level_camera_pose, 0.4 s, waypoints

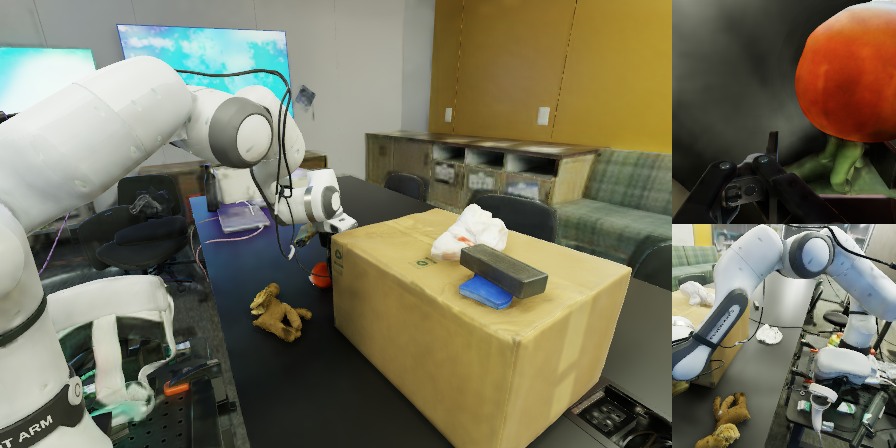R -11 518 921, 13 99 -3, 6 2 100, 69. Camera 560, -1 35 94, 100 4 0
R497629480513599497506502600069

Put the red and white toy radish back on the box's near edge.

R498631483514599499507500600025
